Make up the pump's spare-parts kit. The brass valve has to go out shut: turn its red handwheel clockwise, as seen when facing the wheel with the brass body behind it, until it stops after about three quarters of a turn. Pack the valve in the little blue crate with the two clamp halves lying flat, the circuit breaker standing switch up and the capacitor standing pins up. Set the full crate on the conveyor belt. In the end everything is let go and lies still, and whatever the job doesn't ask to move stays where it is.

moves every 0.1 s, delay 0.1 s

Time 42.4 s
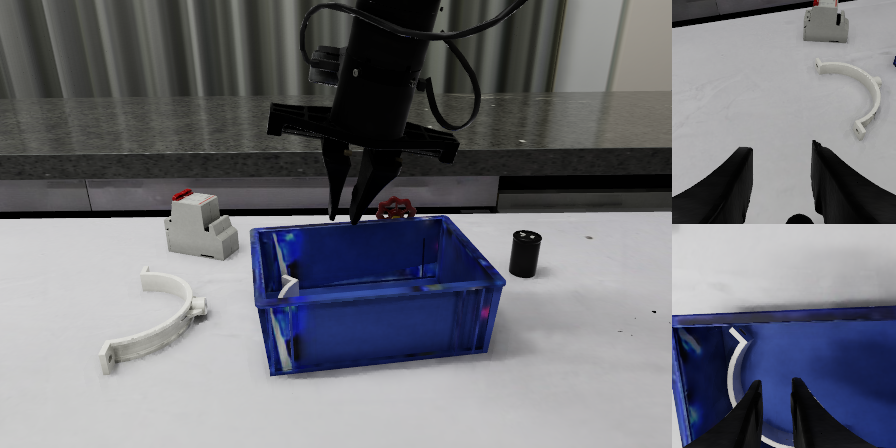C522 R504539354479596520598519509012 L429525308511557581598507482031

R570482545507518494500 L535514530467515509500
R570482546508518495500 L539517533467516510500
R571484546508518495500 L543520534467516510500
R571486546508518494500 L548524536468516511500
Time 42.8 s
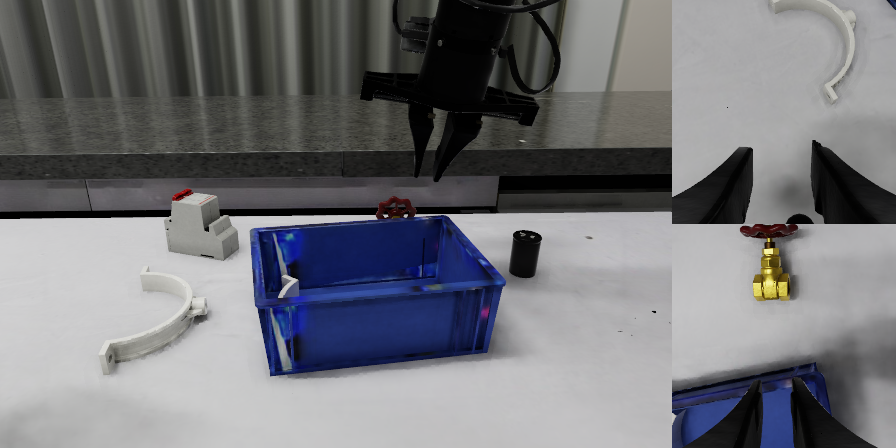C522 R527533370489594531598515489012 L441535320512588545592507461031

R572488546508518494500 L551526537468517511500
R566488542508516494500 L548523533473516510500
R560488537507515494500 L543519529477514509500
R547489528506511495500 L533508518484511507500
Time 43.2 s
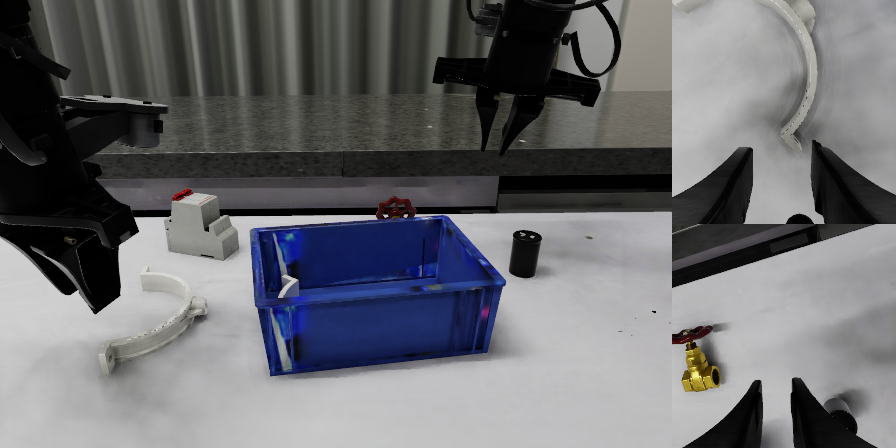C522 R545532383498592538596513475012 L455547333507598516585503447031

R536490521505509496500 L524499511488508505500
R523491512504505496500 L513488502493505503500
R515491507503503497500 L506480497496504501500
R510491504503502497500 L502476493498503500500
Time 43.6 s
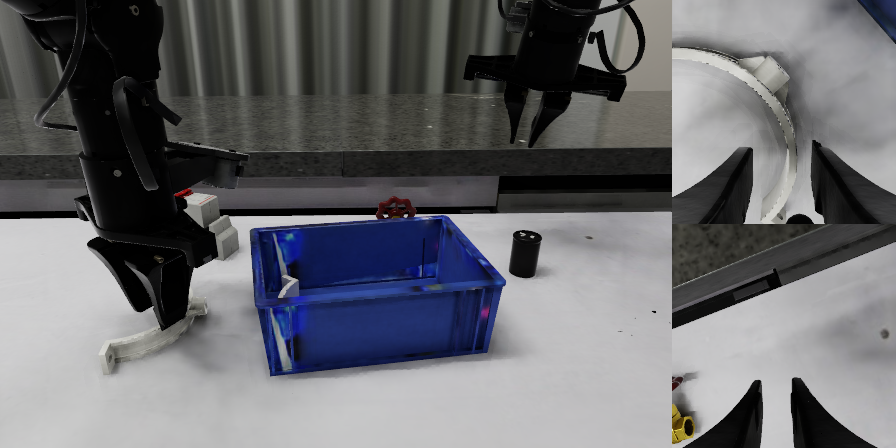C522 R553531389503591541594512468012 L462555339502600504581501441031

R509491503503502497500 L502474493
R509491503503502497500 L502474493
R509491503503502497500 L502474494
R508491502502502498500 L502477494
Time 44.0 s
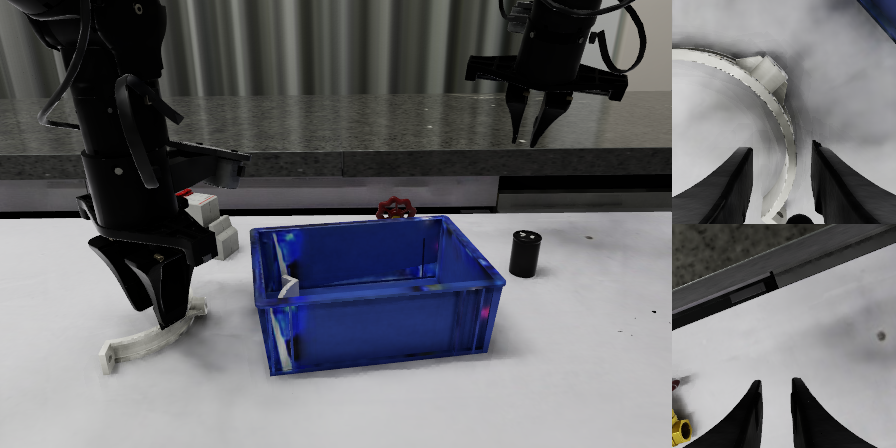C522 R554531389504591541594510467012 L462553339502600504580501440031

R505492502 L501484494
R503493501 L500492494
R502496500 L500497495
R501498499 L500499498
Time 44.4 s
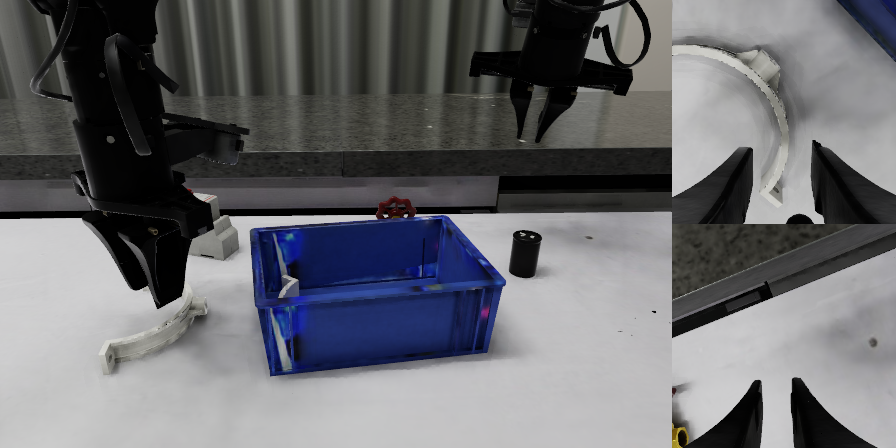C522 R555530390506590542594510466012 L463549337502600503579500439031

R500498499
hold
hold
hold
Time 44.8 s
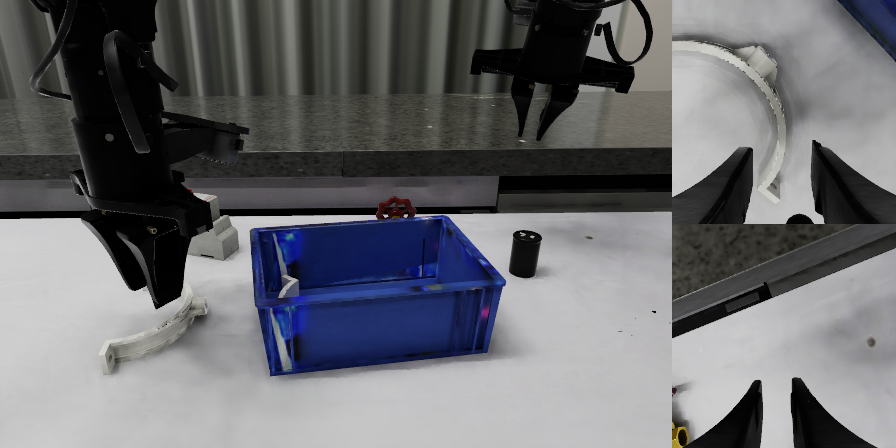C522 R556529389506590542594510466012 L463549337502600503579500439031

hold
L500508500500499500500
L500516499500498500500
L500524499
L499531499
L499531499
L499529499
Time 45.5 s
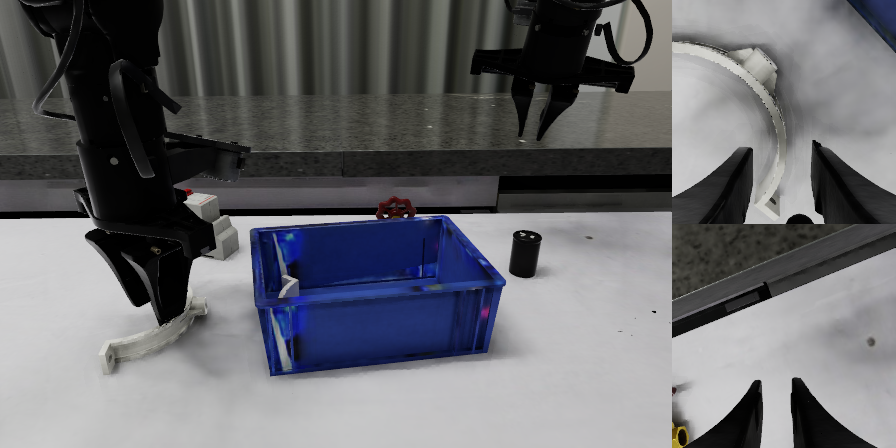C522 R556529389506590542594510466012 L463555337502600503580500440031

L500520499
L500513498
L499509498
L499508497
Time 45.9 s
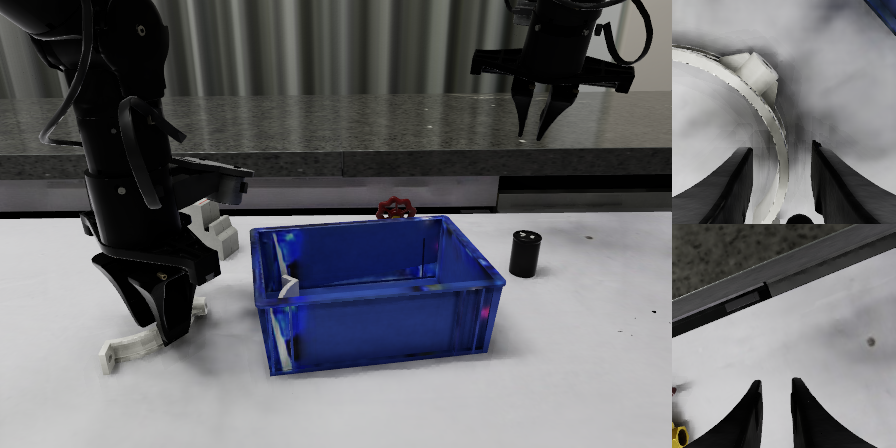C522 R556529389506590542594510466012 L463558337502600503580500440031

L499508497
L499507497
L499506498499499501470
L499504499499499501470
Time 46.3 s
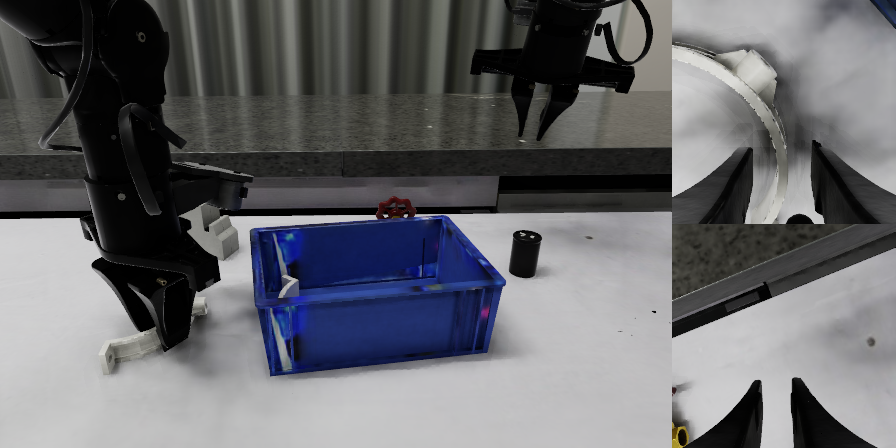C522 R556529389506590542594510466012 L463559337502600503580500440016

L499502499499499500484
L499501500500500500495
L499501500500500500495
L499501500500500500495
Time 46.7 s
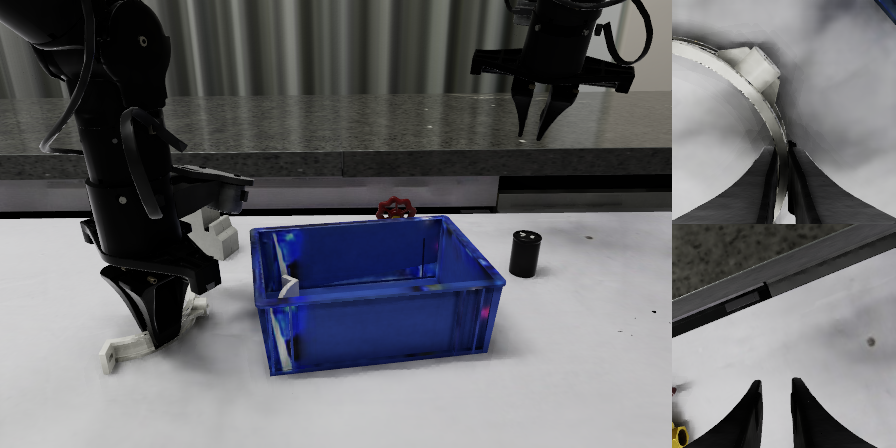C522 R556529389506590542594510466012 L463559337502600503580500440006

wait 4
L500494499
L500487499
L499473499
L499459500
L504438502501499499496
L508425503503498499496
L525428506506491495496
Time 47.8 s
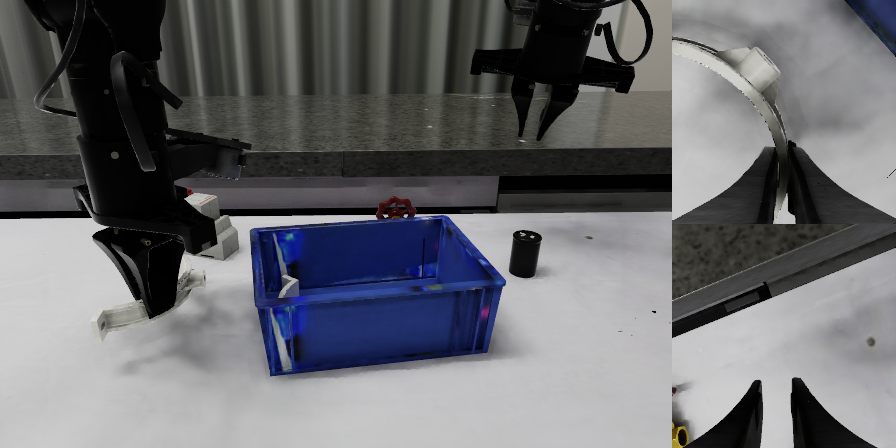C522 R556529389506590542594510466012 L463549337502600502580499441006

L540436507509486491496
L558454509507480488496
L569467511505477486496
L575480512501474485496
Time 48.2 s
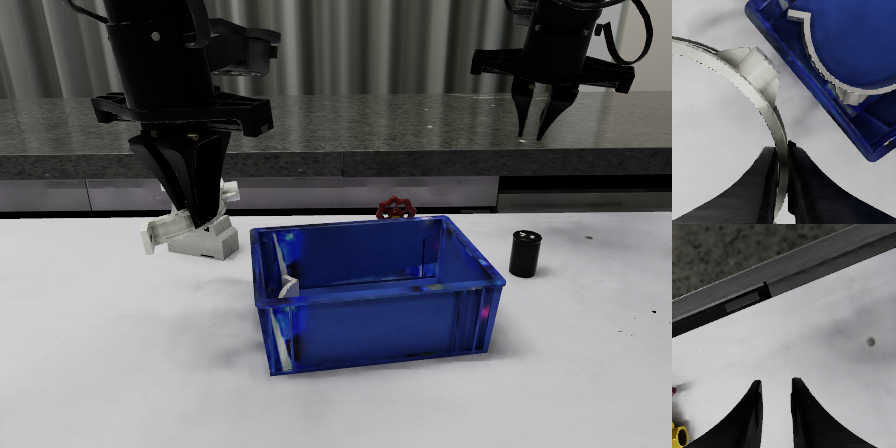C522 R556529389506590542594510466012 L476532339509599510589496454006

L576490512498473486496
L576493512497473485496
L576491512497473483496
L568488511497475483496
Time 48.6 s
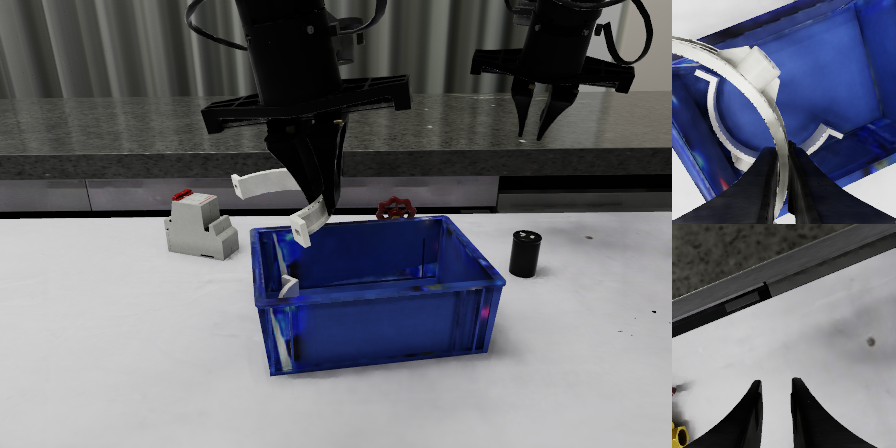C522 R556529389506590542594510466012 L503534344520597512597482486006

L562486510497478483496
L547483508499483486496
L536480506500488488496
L522478504502493492496
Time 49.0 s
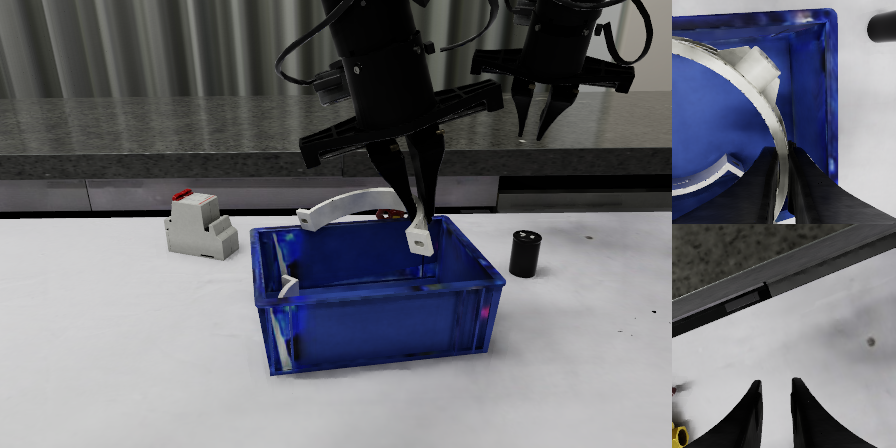C522 R556529389506590542594510466012 L518536346528595512596471507006

L514478503503497494496
L508476502503499495496
L507474502504500495496
L506474502504500495496
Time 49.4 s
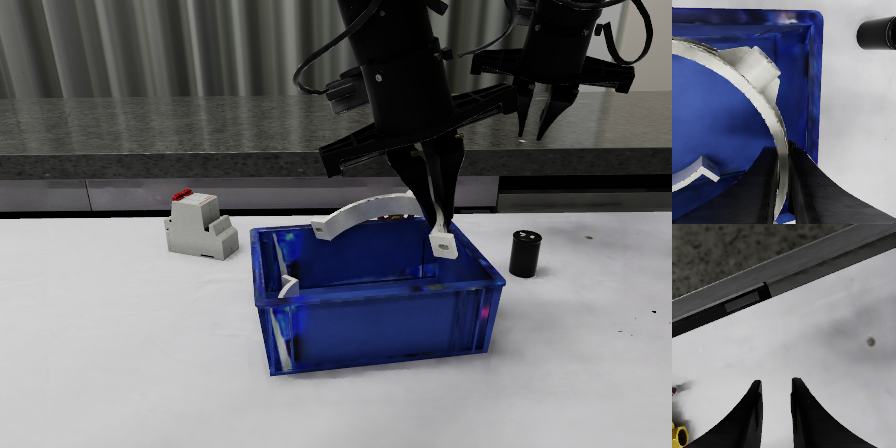C522 R556529389506590542594510466012 L520537347529595512595470512006

L506474502504500495496
L506476501504500496496
L504481500503500497496
L503488500
